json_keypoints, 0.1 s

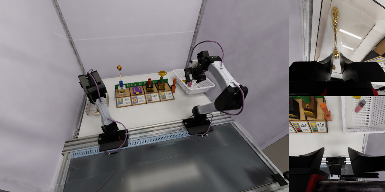R 214 -319 232, 58 0 -82, -1 -100 0, 89. L 316 441 55, 33 11 -94, 36 -93 2, 22. Camera -432 176 756, 72 -14 -68, -19 -98 0
{"right": {"points": [144.3, -318.3, 330.1, 214.2, -264.4, 232.3, 213.3, -373.0, 232.1]}, "left": {"points": [276.1, 428.2, 167.4, 323.2, 421.5, 55.3, 308.0, 460.5, 54.4]}}

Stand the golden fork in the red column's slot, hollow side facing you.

{"right": {"points": [142.7, -318.6, 329.3, 209.6, -264.1, 229.8, 209.8, -372.8, 229.7]}, "left": {"points": [276.4, 430.9, 172.1, 322.4, 424.9, 59.5, 307.5, 464.3, 59.2]}}
